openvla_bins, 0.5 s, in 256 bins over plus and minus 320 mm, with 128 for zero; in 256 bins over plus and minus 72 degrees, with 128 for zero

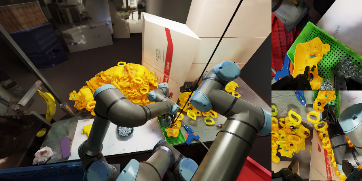R 332 5 698, 2 24 97, -100 4 1, 88. L 284 254 930, 24 95 21, -68 1 73, 43. Camera 943, -2 -69 -73

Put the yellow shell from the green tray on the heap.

128 128 128 128 128 128 255 130 136 130 128 128 128 129
